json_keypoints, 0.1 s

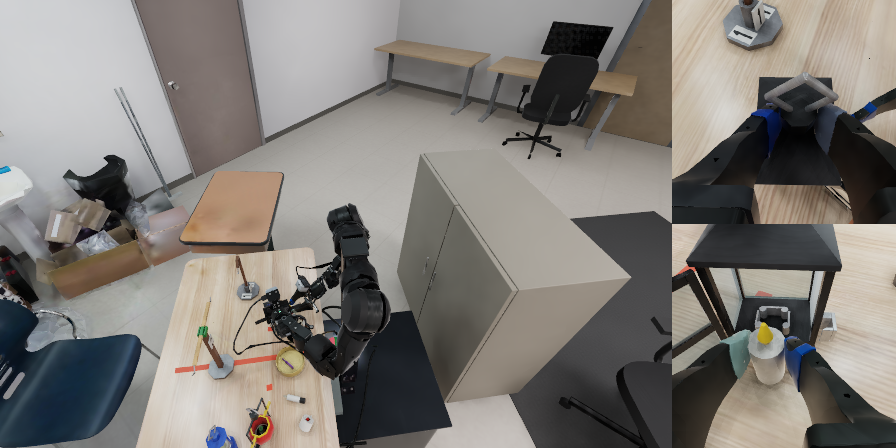R 210 -161 49, 87 36 -35, 38 -93 0, 24. L 268 -139 118, 28 -80 -52, -94 -33 0, 22. Camera 123 560 1116, -10 -74 -66, -99 13 0
{"right": {"points": [106.2, -204.0, 91.0, 201.9, -141.0, 49.2, 218.6, -181.6, 49.2]}, "left": {"points": [233.6, -42.6, 180.4, 247.7, -146.0, 117.5, 287.3, -132.2, 117.6]}}

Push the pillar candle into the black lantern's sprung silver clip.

{"right": {"points": [121.6, -197.3, 90.0, 220.0, -140.2, 49.0, 231.8, -168.7, 49.1]}, "left": {"points": [233.9, -41.4, 180.0, 254.4, -141.8, 115.9, 281.9, -132.1, 116.1]}}
